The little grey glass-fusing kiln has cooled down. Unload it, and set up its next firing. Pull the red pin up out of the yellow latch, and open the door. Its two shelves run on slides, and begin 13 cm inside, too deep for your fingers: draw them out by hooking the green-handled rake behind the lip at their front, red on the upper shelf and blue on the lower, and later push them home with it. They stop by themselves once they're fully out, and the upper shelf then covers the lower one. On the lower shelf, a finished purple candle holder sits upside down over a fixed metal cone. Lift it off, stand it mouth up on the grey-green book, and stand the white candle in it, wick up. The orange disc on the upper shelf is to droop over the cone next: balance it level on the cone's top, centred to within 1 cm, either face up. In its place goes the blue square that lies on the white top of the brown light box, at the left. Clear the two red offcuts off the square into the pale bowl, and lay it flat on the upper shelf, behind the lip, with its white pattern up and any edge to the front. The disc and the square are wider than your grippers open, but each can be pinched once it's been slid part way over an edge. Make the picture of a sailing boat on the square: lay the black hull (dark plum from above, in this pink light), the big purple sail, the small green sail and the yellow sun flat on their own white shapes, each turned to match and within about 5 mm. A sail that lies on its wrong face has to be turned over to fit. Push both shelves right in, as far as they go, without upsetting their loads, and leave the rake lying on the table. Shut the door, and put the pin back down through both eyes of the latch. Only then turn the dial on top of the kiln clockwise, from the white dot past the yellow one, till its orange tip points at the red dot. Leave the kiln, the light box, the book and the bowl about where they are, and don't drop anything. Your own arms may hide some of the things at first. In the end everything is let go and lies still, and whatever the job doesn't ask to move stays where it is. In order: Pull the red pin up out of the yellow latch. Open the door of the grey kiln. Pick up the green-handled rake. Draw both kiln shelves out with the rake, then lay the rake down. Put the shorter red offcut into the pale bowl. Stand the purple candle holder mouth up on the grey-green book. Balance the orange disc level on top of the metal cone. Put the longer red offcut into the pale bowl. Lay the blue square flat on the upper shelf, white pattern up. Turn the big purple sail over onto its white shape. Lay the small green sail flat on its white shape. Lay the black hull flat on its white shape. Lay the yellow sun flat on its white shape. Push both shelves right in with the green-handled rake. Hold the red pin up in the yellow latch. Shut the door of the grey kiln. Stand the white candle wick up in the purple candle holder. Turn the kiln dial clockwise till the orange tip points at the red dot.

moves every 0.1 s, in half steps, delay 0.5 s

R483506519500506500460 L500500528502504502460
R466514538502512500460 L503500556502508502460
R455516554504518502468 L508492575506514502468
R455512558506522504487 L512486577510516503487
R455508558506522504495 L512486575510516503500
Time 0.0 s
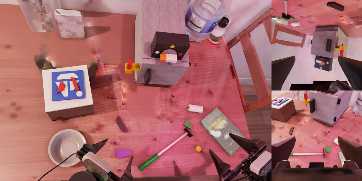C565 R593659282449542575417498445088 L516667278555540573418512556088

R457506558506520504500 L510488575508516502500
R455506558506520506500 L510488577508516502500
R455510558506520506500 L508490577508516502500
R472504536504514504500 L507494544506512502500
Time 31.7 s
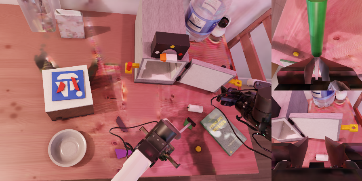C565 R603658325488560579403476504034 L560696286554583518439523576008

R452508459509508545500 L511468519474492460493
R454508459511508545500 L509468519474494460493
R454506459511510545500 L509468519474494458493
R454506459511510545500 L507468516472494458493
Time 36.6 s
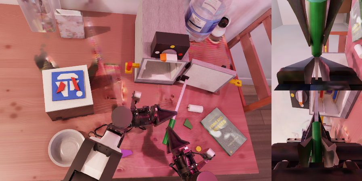C565 R555672295462501592490401497018 L563671307599490514509599506008

hold
L500500500500500500514
L500500500500500500512
L500500500500500500509
R498494500
R498494500
R498494500
R498494500
R498494500
R500496500
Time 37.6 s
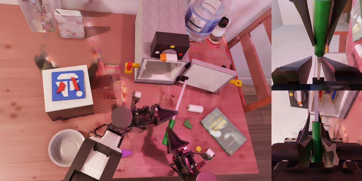C565 R555673295462502592488401498018 L563670307598490514509599507018

hold
L474506497
L450508493
L430504494500500504516
L426498494501502510516
L446498493501502510509
L448500497501502518500
L440498503503504526500
L440496505503504526500
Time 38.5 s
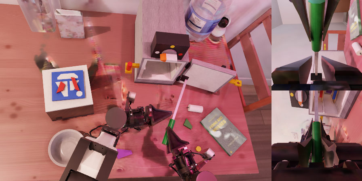C565 R555673295462502592489401497018 L557671307598491516508599506022

R500502500498498496490 L440502505500504528500
R500504502497498490490 L436504502500504532500
R498508502497498488490 L438500500502502528500
R498512502495496478490 L438504494500504528500
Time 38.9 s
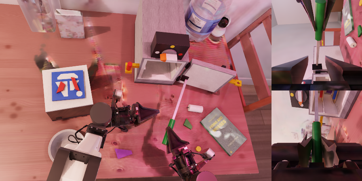C565 R555672295462502592489401497018 L546670307599499516499600508034

R498514502494494472490 L434502498502504530500
R500514504494496472490 L438502498502502528500
R500520502492496469490 L436504496500502528500
R500518504492496465490 L432500502502504530500
